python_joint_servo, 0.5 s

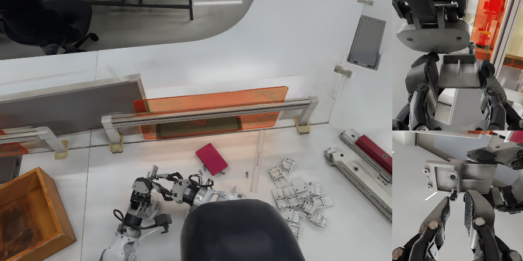R joints -76 -96 62 -101 78 35 -15, 435 151 304, 53 85 -7, -82 49 -29, 19. L joints 101 -68 -80 -106 153 22 14, 438 182 278, 86 -43 26, 19 -19 -96, 49. Camera 59 38 1257, 50 -3 -87, -10 -99 -2
right.servo_j([-1.335, -1.676, 1.084, -1.767, 1.362, 0.616, -0.267])
right.gripper.move(0.019)
left.servo_j([1.764, -1.190, -1.400, -1.850, 2.679, 0.390, 0.243])
left.gripper.move(0.049)

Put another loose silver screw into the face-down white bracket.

right.servo_j([-1.365, -1.659, 1.097, -1.813, 1.372, 0.624, -0.282])
left.gripper.move(0.004)
